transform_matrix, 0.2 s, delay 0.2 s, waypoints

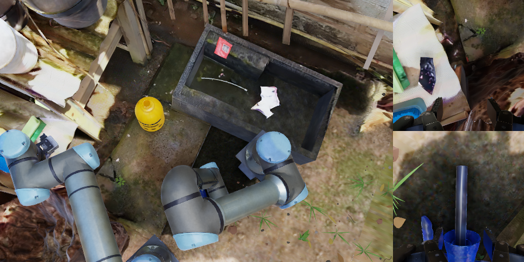R 36 16 55, 13 -12 -99, 63 77 -1, 59. L 490 328 538, 4 18 -98, -100 1 -4, 64. Camera 23 51 1727, 17 -16 -97, -69 -72 0
right matrix: -0.764 0.632 0.127 0.036 0.622 0.775 -0.116 0.016 -0.172 -0.010 -0.985 0.055; gripper: 0.059
left matrix: 0.000 -0.999 0.042 0.490 -0.984 0.007 0.176 0.328 -0.176 -0.041 -0.983 0.538; gripper: 0.064

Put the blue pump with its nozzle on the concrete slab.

right matrix: -0.764 0.632 0.128 0.038 0.621 0.775 -0.116 0.013 -0.172 -0.009 -0.985 0.026
left matrix: 0.001 -0.999 0.045 0.491 -0.984 0.007 0.176 0.328 -0.176 -0.045 -0.983 0.538
